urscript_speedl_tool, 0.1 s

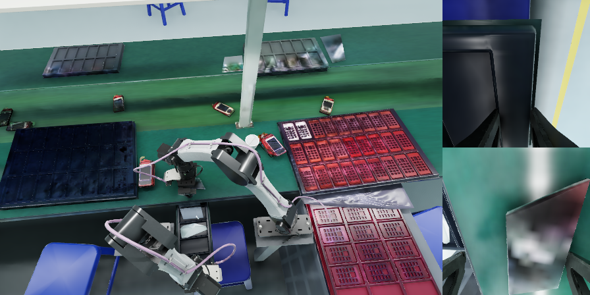R -138 918 378, 2 99 -15, -3 15 99, 89. L -105 997 52, -2 100 2, 12 2 -99, 26. Camera 938, -1 85 53, 100 1 0

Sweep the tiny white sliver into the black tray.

speedl(in_tool([-0.004, -0.063, 0.012, 0.00, -0.03, -0.14]), a=5) # right
rq_move(0) # right
speedl(in_tool([0.000, 0.000, 0.000, 0.00, 0.00, 0.00]), a=5) # left
rq_move(255) # left
